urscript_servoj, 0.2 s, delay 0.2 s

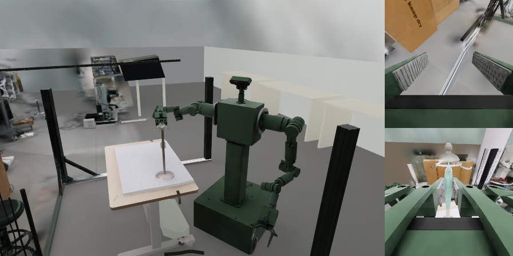R joints 78 -25 106 106 -50 43 -64, 474 -416 363, 69 70 -19, 72 -70 0, 17. L joints -78 -89 104 -102 20 45 -22, 603 437 -125, 74 3 -67, 2 -100 -3, 85. Torso joints 0. Base. Camera 1739 803 994, -75 -56 -34, -60 80 0
servoj([1.3644, -0.4409, 1.8435, 1.8464, -0.8743, 0.7421, -1.1111]) # right
rq_move(203) # right
servoj([-1.3560, -1.5499, 1.8233, -1.7767, 0.3438, 0.7782, -0.3906]) # left
rq_move(0) # left
set_torso([0.000])
set_base([0.000, 0.000, 0.0000])

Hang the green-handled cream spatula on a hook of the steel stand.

servoj([1.3919, -0.5229, 1.8129, 1.8439, -0.8722, 0.7346, -1.1745]) # right
rq_move(217) # right
set_base([0.000, 0.000, -0.0005])
